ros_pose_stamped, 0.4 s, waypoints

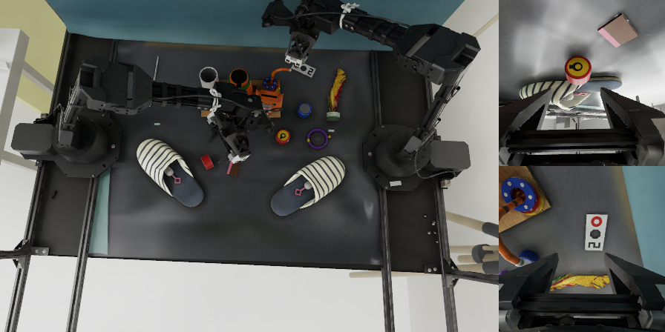R 281 -166 98, -3 -4 -100, 92 -39 -1, 57. L -18 72 76, -31 49 -81, -85 -52 1, 60. Camera -269 -23 943, 23 0 -97, 4 -100 1
right_pose: {position: {x: 0.2815, y: -0.1656, z: 0.0983}, orientation: {x: 0.834, y: 0.551, z: -0.026, w: 0.009}}
right_gripper: {position: 0.0571}
left_pose: {position: {x: -0.0178, y: 0.0724, z: 0.0761}, orientation: {x: -0.830, y: 0.468, z: 0.267, w: 0.147}}
left_gripper: {position: 0.0605}

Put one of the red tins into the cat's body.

right_pose: {position: {x: 0.2856, y: -0.1723, z: 0.0732}, orientation: {x: 0.841, y: 0.539, z: -0.045, w: 0.028}}
right_gripper: {position: 0.0578}
left_pose: {position: {x: -0.0178, y: 0.0722, z: 0.0793}, orientation: {x: -0.832, y: 0.467, z: 0.264, w: 0.142}}
left_gripper: {position: 0.0615}
